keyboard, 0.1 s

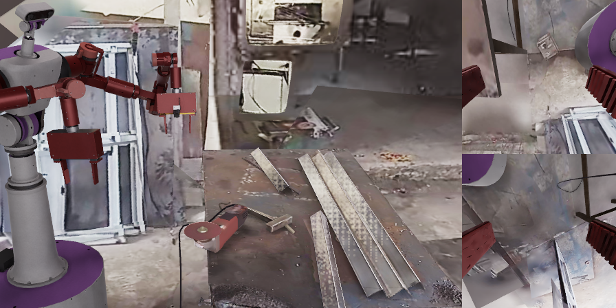R -471 668 1599, 8 100 -5, 97 -9 -25, 92. L -222 701 2212, 3 98 -18, -100 3 -3, 92. Base. Head 0 32. Camera 816, 0 34 94, 100 0 0

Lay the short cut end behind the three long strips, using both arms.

L> d1 r6 s15 i1 e4
